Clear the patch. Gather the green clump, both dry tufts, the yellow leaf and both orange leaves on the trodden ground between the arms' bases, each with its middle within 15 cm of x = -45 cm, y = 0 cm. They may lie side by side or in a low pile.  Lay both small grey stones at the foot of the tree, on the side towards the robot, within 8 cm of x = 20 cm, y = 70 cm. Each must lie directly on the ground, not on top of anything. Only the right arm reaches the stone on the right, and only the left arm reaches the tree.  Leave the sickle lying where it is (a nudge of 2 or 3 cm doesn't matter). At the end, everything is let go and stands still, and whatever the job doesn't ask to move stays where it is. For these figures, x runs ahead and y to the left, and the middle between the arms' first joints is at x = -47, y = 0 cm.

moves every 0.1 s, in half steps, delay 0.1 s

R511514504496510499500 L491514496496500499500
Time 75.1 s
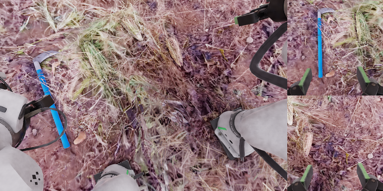C578 R585632345481588544591499542091e633588203 L419631271482588543591499541090e495586143

R520528508493520497500 L482530491494500498500
R543558517489536496500 L462560481489500496500
R562580527483550493500 L442582473487502495500
R583604540480562492500 L423606467483502495500
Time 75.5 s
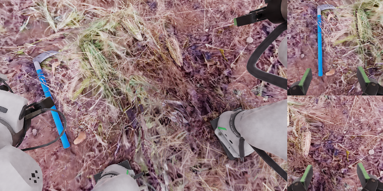C578 R589638345485590541595502531091e629585204 L417638269484590540591498541090e494584145

R595618547478570491500 L413622465481502494500
R600626551475574492473 L406632465479502494463
R600630553474576494473 L405634464479504494463
R597630554473576498476 L402636465477504493466
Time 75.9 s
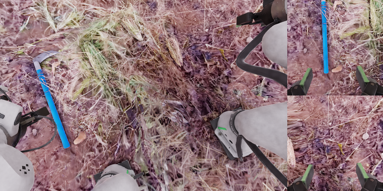C578 R602656350500595532600502495078e617575213 L405656263488594531591498541079e489577153

R597630554474576500487 L403636463477504493475
R596628556473576504500 L401638462476504495484
R597626560474576507500 L399636462474504494494
R596626562475576509500 L395634462474504494500
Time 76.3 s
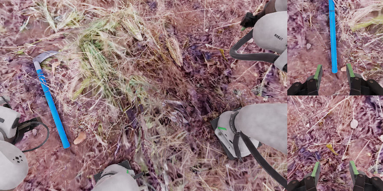C578 R616675355506598517591502458064e610565235 L394676257493597522591497541053e477567167

R595630564476576512500 L392634463474504494500
R588628561480568513500 L391636465474504494500
R578624557481562514500 L393640470474504494500
R561608548487550512500 L400636475476506495500
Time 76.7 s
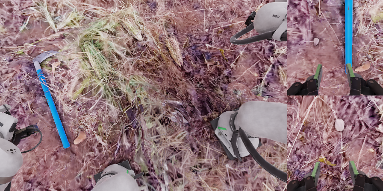C578 R629693360504600504570500429064e610561260 L381695249497599512591498541053e461562187

R546592542492540510500 L405632479478506496500
R530566533495524507500 L422614486482506497500
R519544527499514504500 L435598491484504498500
R513520520501508503500 L451570498489504500500
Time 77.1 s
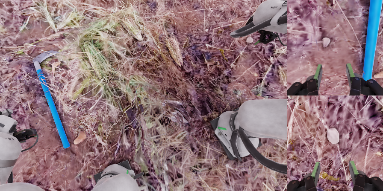C578 R634706364500600499559499420064e614563277 L372712245501600503592498540053e447565208

R509506516502506501500 L464548503495504502500
R507498514 L477526510
R506494511 L483510510
R505496509 L487502510
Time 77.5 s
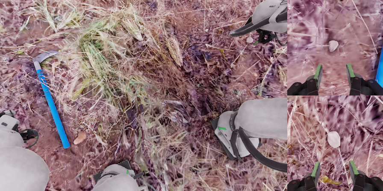C578 R634707365500600499559499419064e614564280 L368719244501600499592500540053e442568218

R505496509 L490498509
R504496506 L493498508
R505498504 L493498508
L493498506
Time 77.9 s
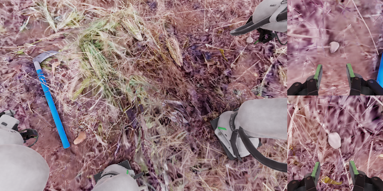C578 R635706366500600500557500418064e615564280 L368718245500600500592500539053e442569219

L496498505
hold
hold
hold
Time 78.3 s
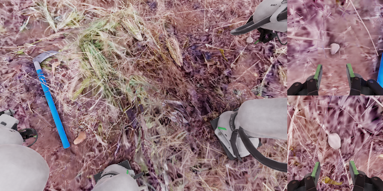C578 R635706366500600500557500418064e615564280 L367718245500600500592500539053e442569219

hold
R509504506500500504500 L496502511
R521506513500500506500 L493502523501502498500
R531508519498500510500 L488502534501502496500
R539510522497498512500 L487502538500502494500
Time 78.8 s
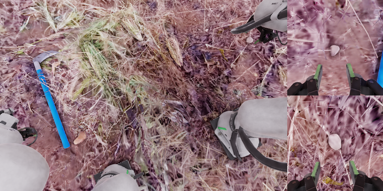C578 R637707367498600501555502417064e615565282 L366718248499600501592500538053e441569220

R539512522497498512500 L492514525500502494500
R538512519495496513500 L497526514
R521520513494496510500 L503542503
R509528506495496507500 L503552499
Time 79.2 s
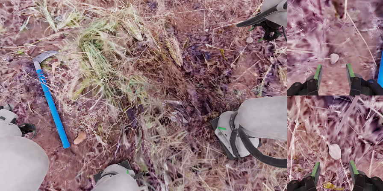C578 R643709370493600501554505416064e618566287 L366721251501600502593498538053e439571223

R497540501496496505500 L501548498
R492548499497494503500 L498542499
R493546501499494502500 L496530500
R492540503 L495520502
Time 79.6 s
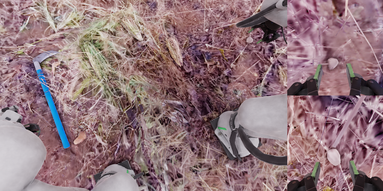C578 R643715370491600499554504416064e619568291 L366728251502600501593497537053e436574227

R491530505 L495510502
R491520505 L497504501
R493510506
R494502504
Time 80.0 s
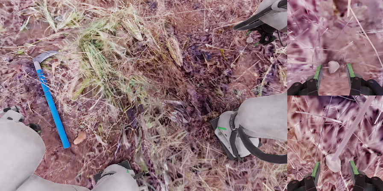C578 R643719370491600499554504416064e620570295 L366729251502600501593497537053e434576228

R494500504
R494498504
R492498503
R495498502
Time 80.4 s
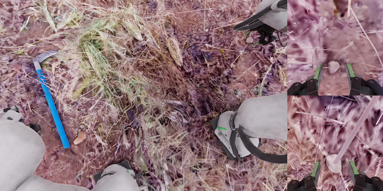C578 R642719370491600499555504417064e620570295 L366729251502600501593497537053e434576228

R496498500
hold
hold
hold
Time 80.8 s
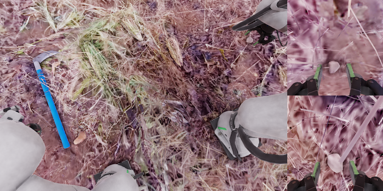C578 R642719370491600499556505417064e620570295 L366729251502600501593497537053e434576228

R500500500 L500500500500502500500
R500502500 L500502500500504500500
R498506499 L503506499500508500500
R499510497 L503508499500512500500
R499512497 L503510497498512499500
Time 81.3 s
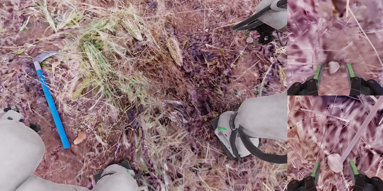C578 R642719370491600499556505417064e620570295 L366729252502600502594497534053e434576228

R501512498 L501510496497510501500
R501510498 L501510496497506501500
R501508498 L501508496
R501506498 L502508494
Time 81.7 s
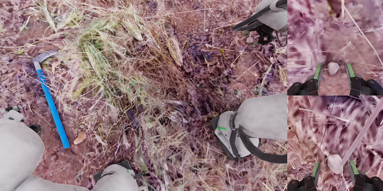C578 R642720370491600499556505417064e620571296 L366730252502600502595498531053e434576228

R501504498 L502506494
R501504498500500500460 L502506494498502499460
R501504498500500500460 L502506494498502499460
R501502498500500500460 L501504496498500499460
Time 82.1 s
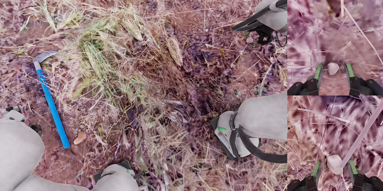C578 R642721370491600499556505417051e620571296 L366730252502600501595498530042e434576229

R501500498500500500460 L501504496498500499460
R500500500500500500460 L502500494498500499468
R500500500500500500468 L502500494498500499476
R500500500500500500468 L504500495498500499477
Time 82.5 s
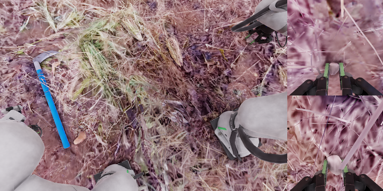C578 R642721370491600499556505417032e620571297 L366730252502600501595498530023e434576228

R500500500500500500468 L502500494498500499477
L502500494
L504500495
L502500494
L504500495
L504500495
L504500495
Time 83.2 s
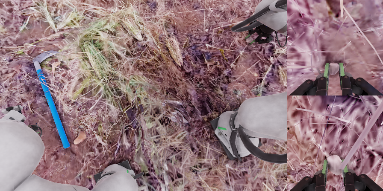C578 R642721370491600499556505417032e620571297 L366730252502600501596498529023e434576228

L504500495
L504500495
L503500497
L504500500
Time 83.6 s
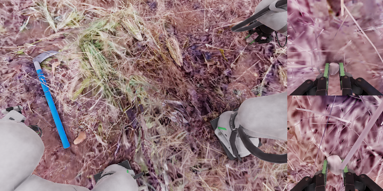C578 R642721370491600499556505417032e620571297 L366730251502600501595498530023e434576228

L504500501
L504500501
L504500501
L504500501
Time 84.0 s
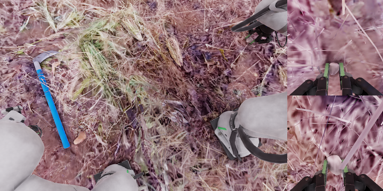C578 R642721370491600499556505417032e620571296 L366730251502600501595498530023e434576228

L504500501
L504500501
L504500501
R496482499498498499490 L502482505500502500490
R492464499498496499490 L499464508500504500490
R477430499497486497490 L490430520500512500490
R462396498498478495490 L478396534504518501490
R430366498497472492490 L457368558506524502490
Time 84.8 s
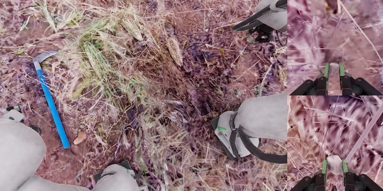C578 R640717371491600499560504420032e618569293 L366726251503600498597498525023e436574227

R403346494496470490490 L444352575507528503490
R369364484497470486490 L427368596507530503490
R347388478496472483490 L415392610506530502490
R335422466499476482490 L403432623503534503490
